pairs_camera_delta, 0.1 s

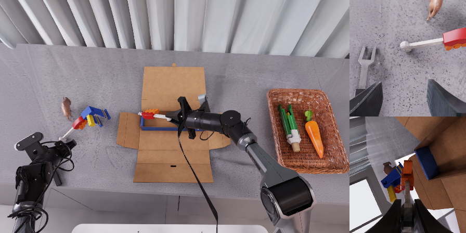R -17 1 839, -84 -9 54, 25 81 54, 11. L -388 113 802, -22 -13 97, 83 -55 11, 44. Camera 854, 0 -49 -87

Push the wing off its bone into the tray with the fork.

R: position x=+3 y=+3 z=+8 rotation rx=-1.4 ry=+1.1 rz=+0.0 grip=-11 | L: position x=-18 y=+13 z=-5 rotation rx=-2.8 ry=-4.1 rz=+1.6 grip=+1
